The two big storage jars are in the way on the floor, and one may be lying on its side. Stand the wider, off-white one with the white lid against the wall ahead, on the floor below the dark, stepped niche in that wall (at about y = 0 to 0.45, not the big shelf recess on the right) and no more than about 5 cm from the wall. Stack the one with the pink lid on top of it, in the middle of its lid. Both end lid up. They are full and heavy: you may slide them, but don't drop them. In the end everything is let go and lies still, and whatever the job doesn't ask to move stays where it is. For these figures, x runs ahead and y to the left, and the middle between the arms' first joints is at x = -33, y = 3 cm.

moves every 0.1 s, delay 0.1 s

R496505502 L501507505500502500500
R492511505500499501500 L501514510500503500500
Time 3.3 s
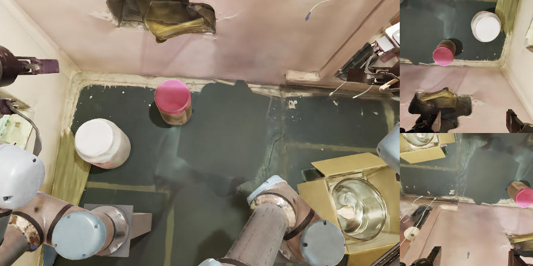C575 R595644320501588548400499505087 L412643329502587549400499504088

R483522509500498501500 L503529520501507499500
R476531513501497502500 L504541528501509499500
R467544518501496503491 L506557539501513498491
R459554522501496504491 L507570548502516498491
R451564526501495504486 L508584557502520497486
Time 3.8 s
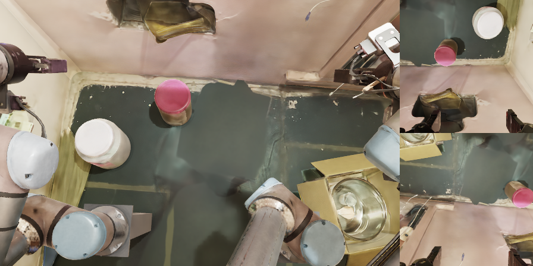C575 R590651323499587548400497502087 L413653335506587549401500512087

R445572529501494505486 L508594563502522497486
R441577531501494505488 L508600567503523497489
R439580531501493505490 L509604568503524497490
R437581530501493506489 L509606568503524497489
R436582529502493506490 L509608567503525497490
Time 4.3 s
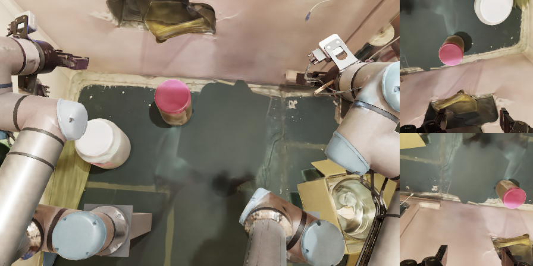C575 R574672333491587549400492496071 L416680354520585548406503534071

R435583526502493506489 L509610565503525496490
R434584523502493506490 L509612563503526496490
R433586518502493506488 L509614559503526496489
R432587514501493506489 L510614556503526496489
R430588508501493506488 L510616551503527496488
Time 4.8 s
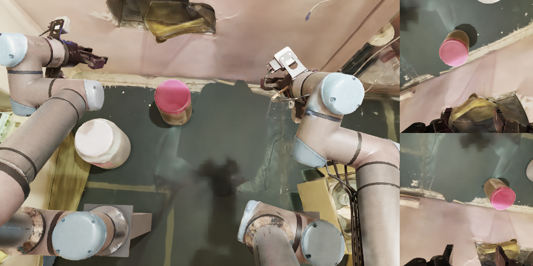C575 R555697342482585550402486489058 L420713374535583543418505557058

R429589503501493506488 L510618547503527496489
R429590497501493506487 L510619543503528496488
R428591493502493506488 L510621539503528496489
R428592488502492506487 L510622534504528496488
R427592484502492506488 L510623530504528496488
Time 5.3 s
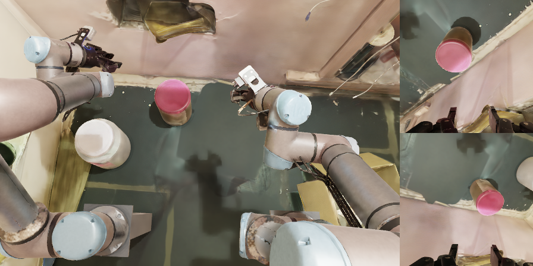C575 R536721344474583550403481482046 L423745387548581534436506576046

R427593478502492506487 L510624525504528496488
R427593474502492506488 L510624521503528496488
R427594469502492506487 L510625516503528496488
R427594465502492506488 L510625513503529496488
R426594463502492506487 L510626510503529496487
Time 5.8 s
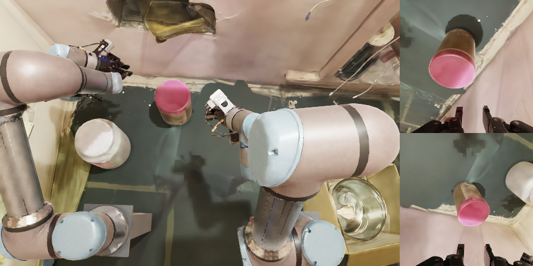C575 R514749340465580549407476474030 L426781396559578521461505592030

R426595461501492506488 L510626508503529496488
R426595460501492506487 L510626506503529496487
R427595460501492506488 L509625505503529496488
R430591461502493506488 L509619505503527496489
R434587463502493506490 L509613504503526496490
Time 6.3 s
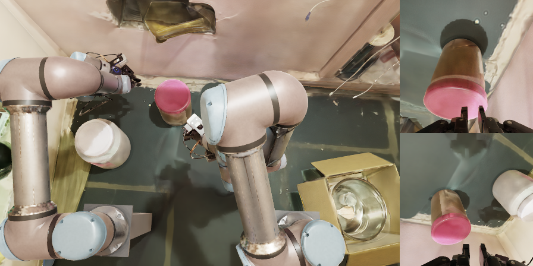C575 R489779329455576547411470465014 L429823399566575502494503600014

R443576467502494505491 L508599504502523496492
R450566471501495505492 L507586503502520497492
R462551477501496504495 L506567502501515498495
R470540483500497503500 L505551501501512498495
R481526488 L503533500501508499500
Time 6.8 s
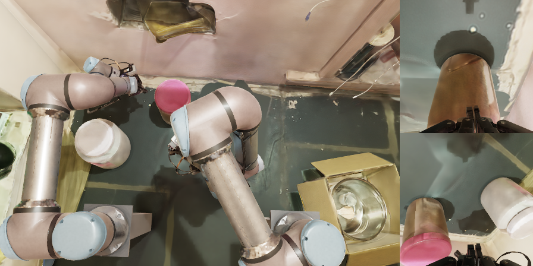C575 R472801320449573546415466459003 L432851400568572488516501599003

R489516493 L502521500501505499500
R494509496 L501511500
R497504498 L501506500
R499502499 L501503500
hold
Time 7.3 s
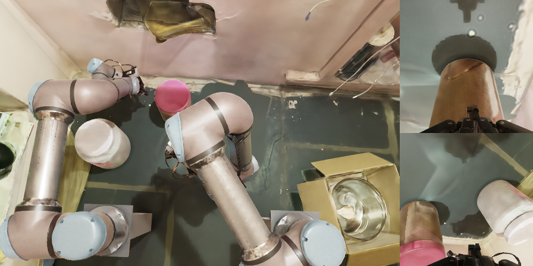C575 R468806318447572545416465458001 L432857400568572485522500598002

hold
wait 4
L501506499
L502513498
L504525498
L506534497
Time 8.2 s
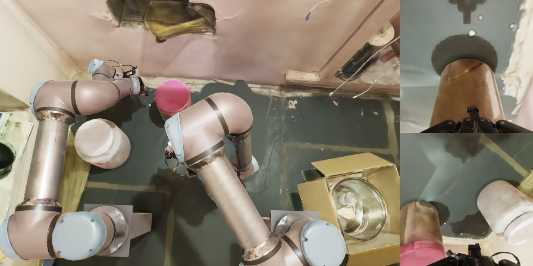C575 R468806318447572545416465458001 L433859400568572485522500598002

L509546496
L511554495
L513556495
L514556495
L517544494
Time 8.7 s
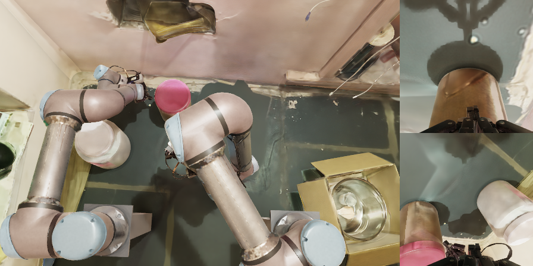C575 R468806318447572545416465458001 L435873399568572485522500598002

L520533494
L520520494
L520511496
L518506496
L517502497
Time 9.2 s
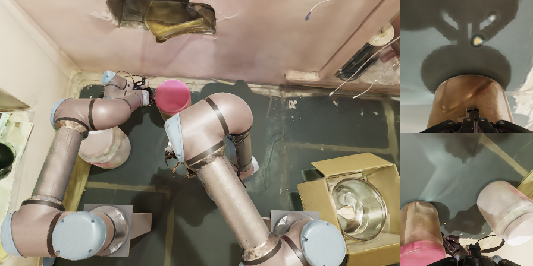C575 R468806318447572545416465458001 L441882397568572485522500598002

L517501496
L518501496
L524500495
L500500500
L500500500
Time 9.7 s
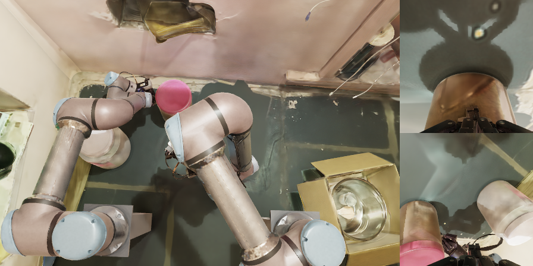C575 R468806318447572545416465458001 L445883396568572485522500598002

L491499503
L490499503
L491500502
L494501501
L496501500
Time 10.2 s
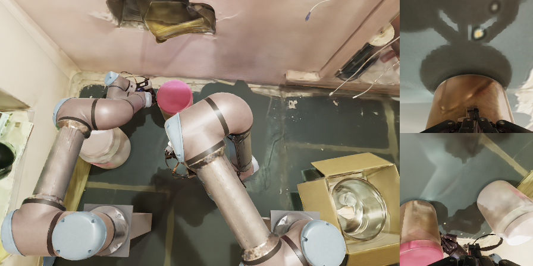C575 R468806318447572545416465458001 L444883396568572485522500598002

L497500500
hold
hold
hold
hold
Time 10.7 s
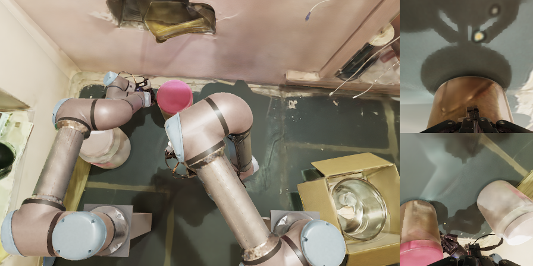C575 R468806318447572545416465458001 L443883396568572485522500598002

hold
hold
L501499502
L501499502
hold
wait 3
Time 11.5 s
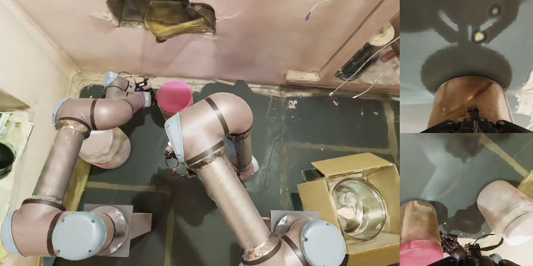C575 R468806318447572545416465458001 L443883396568572485522500598002

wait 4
L503500499
L507499498
L510498498
L512497498
L513495499
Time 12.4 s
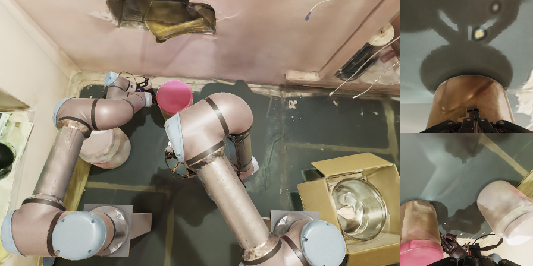C575 R468806318447572545416465458001 L444883396568572485522500598002

L513494499
L513494498
L515494498
L517495498
L519495497
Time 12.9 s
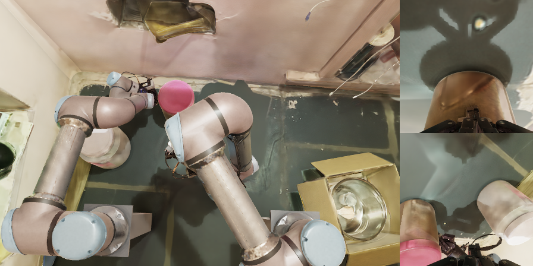C575 R468806318447572545416465458001 L448882395568572485522500598002

L523495497
L525494496
L528494495
L531494495
L534494494
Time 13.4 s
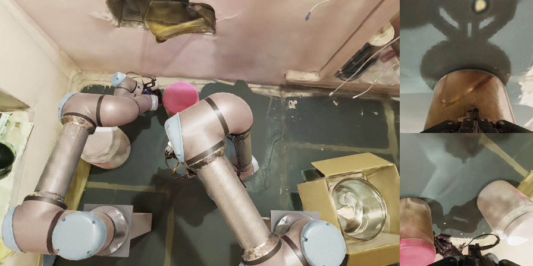C575 R468806318447572545416465458001 L453880394568572485522500598002

L537494493
L540494493
L543494492
L544494492
L544494492
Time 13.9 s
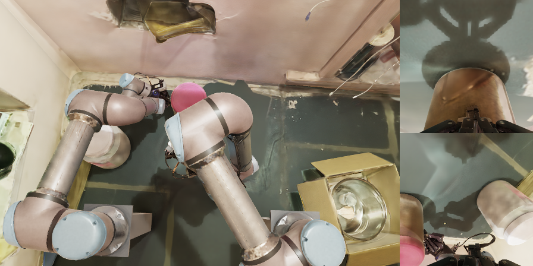C575 R468806318447572545416465458001 L465879392568572485522500598002

L542494492
L541494492
L538494493
L536494493
L533494494
